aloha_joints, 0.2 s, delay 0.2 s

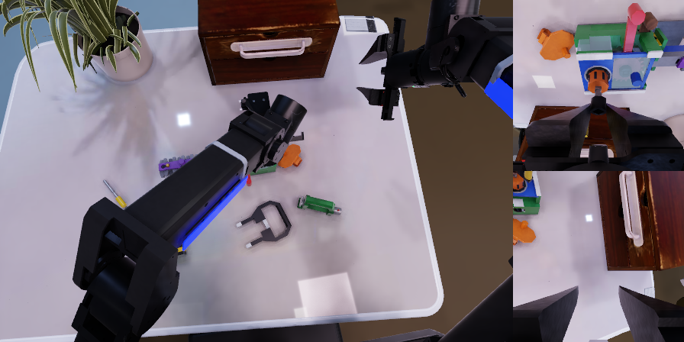R joints -12 115 95 -32 -23 92, 526 -300 273, 53 28 -80, 85 -19 50, 46. L joints -43 144 120 -34 -21 -35, 473 -80 156, 51 -1 -86, 3 100 1, 20. Camera 206 -40 759, 30 -3 -95, -16 -99 -2
[-0.750, 2.510, 2.087, -0.595, -0.365, -0.611, 0.23, -0.206, 2.009, 1.664, -0.566, -0.401, 1.607, 0.51]

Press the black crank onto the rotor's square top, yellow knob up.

[-0.749, 2.517, 2.060, -0.563, -0.366, -0.615, 0.08, -0.206, 2.009, 1.664, -0.566, -0.401, 1.607, 0.51]
